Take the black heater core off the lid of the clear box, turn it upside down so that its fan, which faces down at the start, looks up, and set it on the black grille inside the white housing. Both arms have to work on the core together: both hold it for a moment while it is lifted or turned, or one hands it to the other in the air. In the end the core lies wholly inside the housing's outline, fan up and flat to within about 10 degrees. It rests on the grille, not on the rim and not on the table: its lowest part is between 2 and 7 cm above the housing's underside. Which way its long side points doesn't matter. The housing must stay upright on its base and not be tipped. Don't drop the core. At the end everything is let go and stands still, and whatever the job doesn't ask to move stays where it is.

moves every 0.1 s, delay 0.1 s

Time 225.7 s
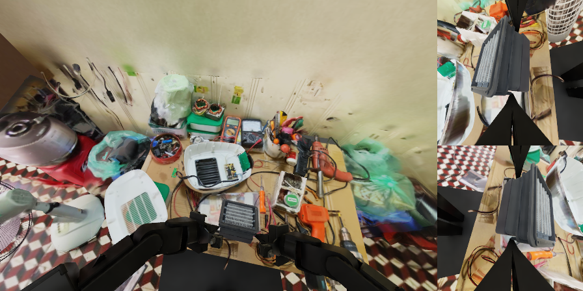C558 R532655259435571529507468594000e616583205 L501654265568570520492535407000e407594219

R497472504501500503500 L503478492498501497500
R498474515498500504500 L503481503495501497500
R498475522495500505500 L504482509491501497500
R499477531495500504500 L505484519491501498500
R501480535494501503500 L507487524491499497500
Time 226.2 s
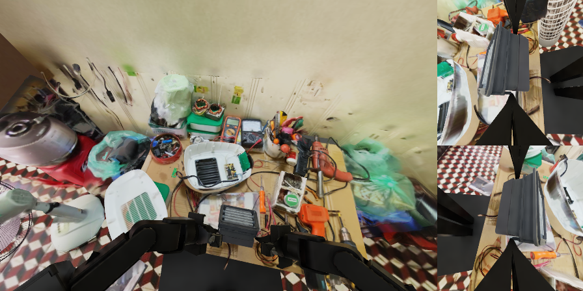C558 R531650259434572520507480598000e618582207 L500649264568573511490523403000e406593220

R502486533493501503500 L509492523490499497500
R502491531492501503500 L508496520488499498500
R502494529491502503500 L507499519488499499500
R501496527491503503500 L505500517488499499500
R503497519495503502500 L501501509492499499500
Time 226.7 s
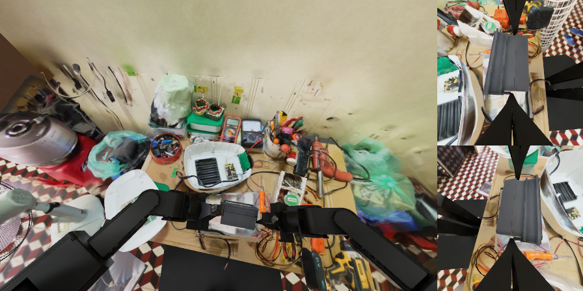C558 R533647269432573506506497600000e617585218 L502646274568573498491505401000e411596230

R505497512499502502500 L497502503496499499500
R508497506 L491501500
R513498507 L487501502
R516498510501502500540 L485502504499500500540
R519499511501502498540 L482503505499499501540
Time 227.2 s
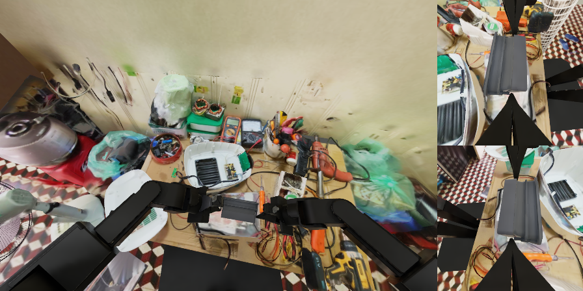C558 R533647272430571504507501600004e617586222 L502646277570571494491500400004e412597234

R520499511501501498540 L481503508500499502540
R521499511501501498522 L481504508500499503522
R523501513501502497540 L479505510500499503540
R524502513501502496540 L478506511500498503540
R524502513501503496540 L478506510500498504539
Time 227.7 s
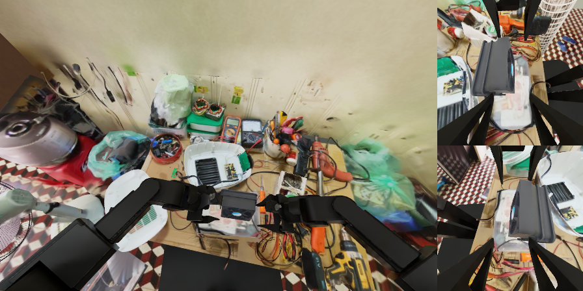C558 R534646274428570503506501600069e617585223 L502645278572569493490500400071e412596235

R522501511501503497521 L479506507500498504520
R520501509501502497509 L480505506500498504509
R520501508501502496500 L480506505499498504500
R520500508501502496500 L480505505499499504500
R519500507501502496500 L481505505500498504500
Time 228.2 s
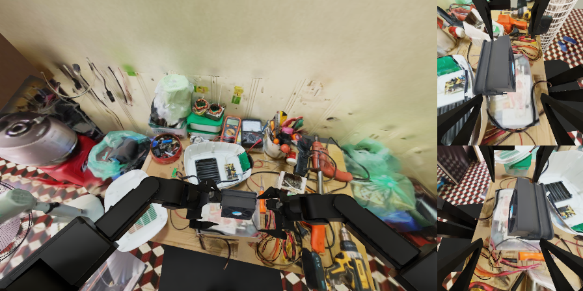C558 R535646275428570504507501600098e618585224 L501646279571570493490500400100e411596236

R519500507501502497500 L485503505
R515500505 L493501501
R508500503 L497500499
R503500501 L498500499
R502500500
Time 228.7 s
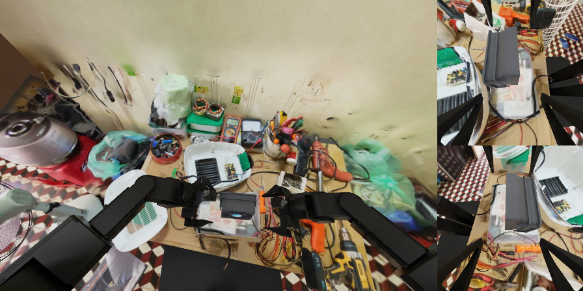C558 R539647277430571506508500600098e619583224 L497647281569572494492500400100e409595236

hold
hold
hold
hold
hold
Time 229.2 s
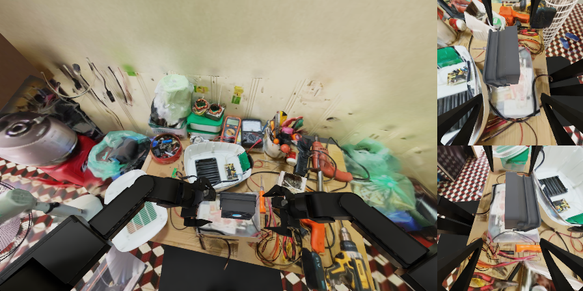C558 R540647277430572506508500600098e620583224 L497647281569572494492500400100e409595236

hold
R508494500495500505500 L504496504497500500484
R516487500490500509500 L509493509495499500484
R520489506491500507500 L515497514496498500491
R516491510493501506500 L521500515497498499500
R505492506494501507500 L527503506498499498500
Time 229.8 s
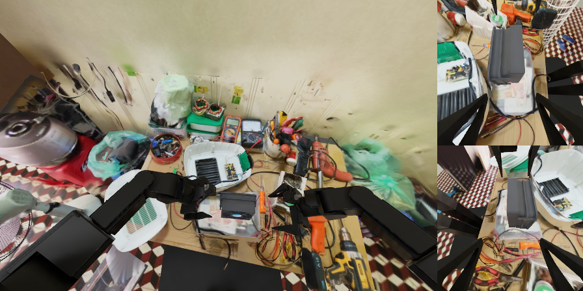C558 R544642277423564497507512599098e623579226 L497646283568573491494494400082e410595239

R503494504495500505500 L526505501
R502496503497500502500 L518504498
R501497504498500502500 L517505498
R499496501497500503500 L517505499
R499497502498500502500 L517503498
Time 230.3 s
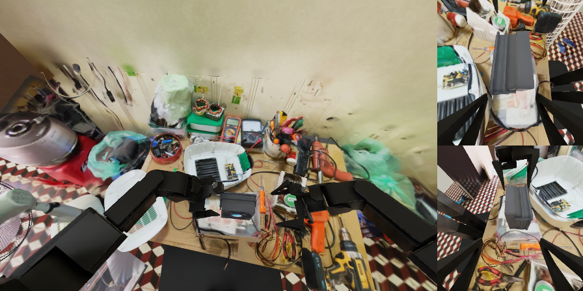C558 R546640278419558494507520598098e624579229 L502649284568572491495492400083e415597240

R499497501498499502500 L517501498
R499497500498499503500 L515502499
R499497500 L516503499
R498498499498499502500 L517502499
R498497499497499502500 L516502499
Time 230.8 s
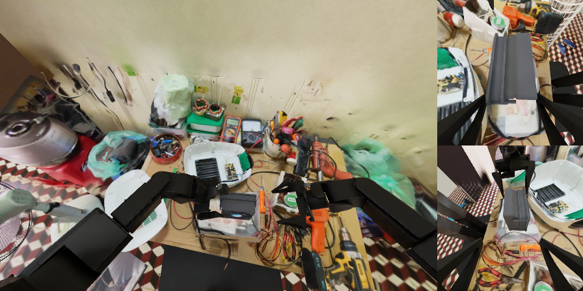C558 R546639279417555493506522597098e624578230 L506650283569572491495492400083e418599240

R498498500 L514501500
R497500498 L512500500
R497500496 L510499501501501499460
R497500496 L509498502501501499460
R497500497 L509498501501502499460
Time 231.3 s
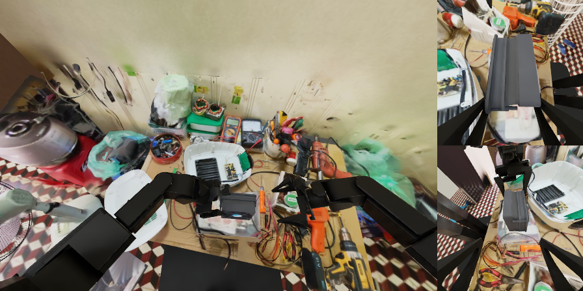C558 R546638280416554492506524597098e624578231 L507651283569572491496492400068e419599241

R498500498 L509498500500501499460
L509499500500501500460
L509498500500501499460
L508498500
L506499499
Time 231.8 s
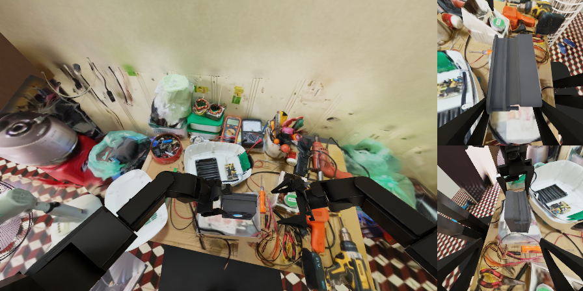C558 R546638279416553491505524597098e624578231 L508651284569572491494492400066e420599242

L505499499
L504499499
L503499499
L502499499
L502499500
hold
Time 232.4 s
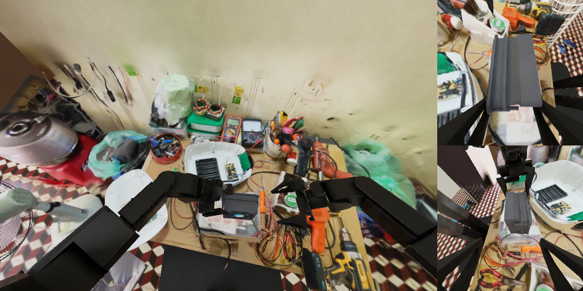C558 R546638279416553491505524597098e624578232 L509651284569572490494492400066e421600242

hold
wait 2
R498495503497500503500 L499489500497498498490
R497491505494500507500 L499479500493496496490
R497491510494500507500 L498473502490494493490
R495492511492500507500 L496470506489493491490
